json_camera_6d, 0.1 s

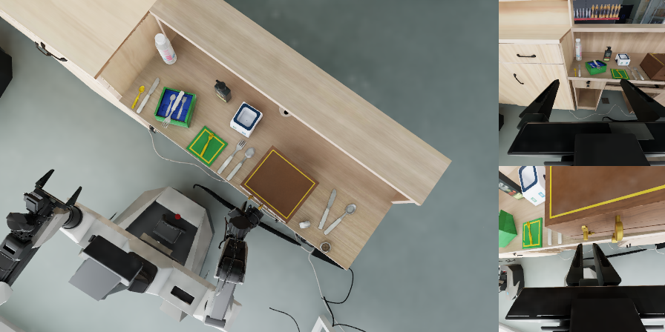R -7 150 1396, 26 -63 73, 72 63 29, 17. L -608 49 1215, 51 -84 19, 86 51 -5, 105. Camera 1499, 0 -12 -99
{"right": {"position": [-0.007, 0.150, 1.396], "rotation": [0.647, -0.449, -0.616, 0.718, 0.631, 0.294], "gripper": 0.017}, "left": {"position": [-0.608, 0.049, 1.215], "rotation": [0.056, -0.193, -0.980, 0.856, 0.514, -0.052], "gripper": 0.105}}

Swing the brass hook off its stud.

{"right": {"position": [-0.008, 0.146, 1.401], "rotation": [0.648, -0.451, -0.614, 0.718, 0.631, 0.294], "gripper": 0.017}, "left": {"position": [-0.608, 0.049, 1.215], "rotation": [0.056, -0.193, -0.980, 0.856, 0.514, -0.052], "gripper": 0.105}}
